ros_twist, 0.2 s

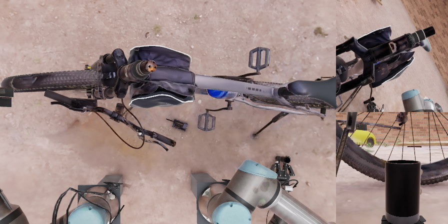R 121 -672 49, 98 -10 -17, -10 -100 0, 29. L 376 368 886, -2 -93 -36, -48 -31 82, 54. Camera 299 21 1610, 5 -5 -100, -1 -100 5

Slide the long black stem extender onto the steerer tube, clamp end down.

right_twist: {linear: {x: 0.003, y: 0.000, z: 0.000}, angular: {x: 0.00, y: 0.00, z: 0.00}}
right_gripper: {position: 0.000}
left_twist: {linear: {x: 0.000, y: 0.000, z: 0.000}, angular: {x: 0.00, y: 0.00, z: 0.00}}
left_gripper: {position: 0.054}
